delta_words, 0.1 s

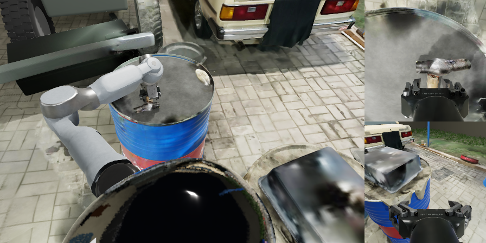R 505 698 -184, 47 57 67, 82 1 -58, 102. L -158 820 858, -10 92 39, -97 1 -26, 56. Camera 866, 0 75 66, 100 0 0

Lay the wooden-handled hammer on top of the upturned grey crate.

L left 2 down 13 away 1 tipaway 0 open 1
